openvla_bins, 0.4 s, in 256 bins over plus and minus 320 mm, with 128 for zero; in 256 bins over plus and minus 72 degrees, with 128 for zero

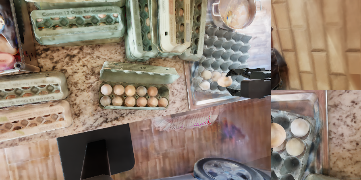R 363 -33 637, -23 -9 97, -10 -99 -11, 40. L -513 -131 294, 10 -96 24, 96 16 24, 95. Camera 694, 23 4 -97

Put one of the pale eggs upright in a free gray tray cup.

156 122 138 123 128 137 89 128 128 128 128 128 128 255
